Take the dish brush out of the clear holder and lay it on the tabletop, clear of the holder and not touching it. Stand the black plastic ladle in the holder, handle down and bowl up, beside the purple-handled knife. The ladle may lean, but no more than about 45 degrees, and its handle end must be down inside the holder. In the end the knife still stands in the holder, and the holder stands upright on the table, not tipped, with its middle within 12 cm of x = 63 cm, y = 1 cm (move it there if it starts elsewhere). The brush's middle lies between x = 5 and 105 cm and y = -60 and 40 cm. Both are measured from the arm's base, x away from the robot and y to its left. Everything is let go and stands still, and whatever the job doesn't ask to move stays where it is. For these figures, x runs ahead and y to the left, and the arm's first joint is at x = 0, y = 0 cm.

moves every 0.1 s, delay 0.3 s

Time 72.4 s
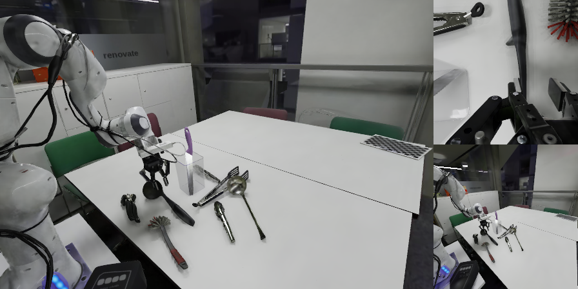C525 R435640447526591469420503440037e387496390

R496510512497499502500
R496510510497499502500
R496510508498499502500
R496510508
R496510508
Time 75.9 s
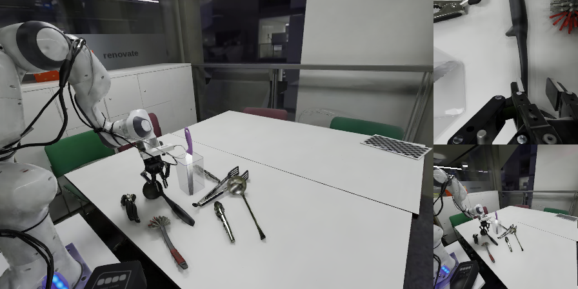C525 R434645449524591467420499440032e388499395

R509519502
R510518502
R510518502
R510519501
R509519501
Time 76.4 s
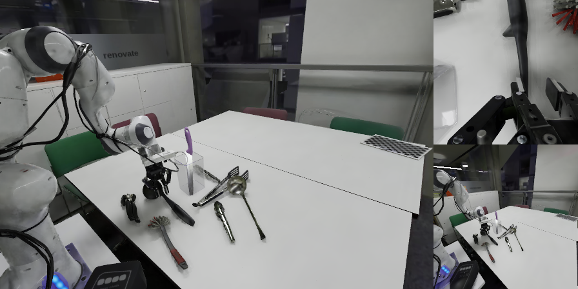C525 R434651446523591466420498440032e389501398

R508516502
R507514503
R507511504
R507510504501500497490
R507510504501500497490
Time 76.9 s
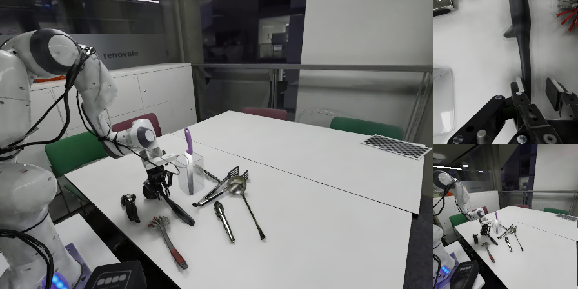C525 R435654445522591466420497440032e390502400

R507509504501500497470
R506508504501500498478
R505506504501500499480
R503504504500500499488
R502505503500500500488
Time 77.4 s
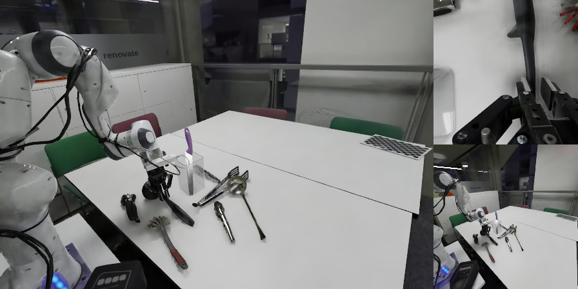C525 R436655445524591467420499439016e391503401

R501505503500500500488
R501505503
R501505502
R501505502
R500505502
R500489503502501501490
R499474504505501503490
R494451508507502504490
R488430511508502506490
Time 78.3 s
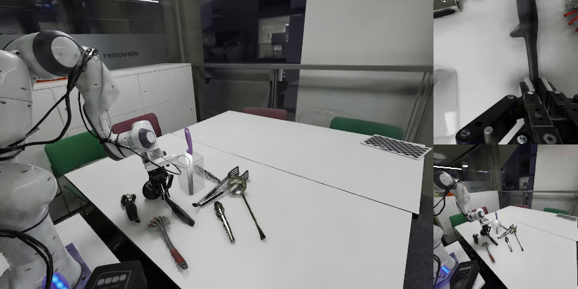C525 R437655446525591467421500439011e391503400

R480415512510502508491
R479430503507501507494
R475429500507500508494
R472429499507500509494
R469423503508501510494
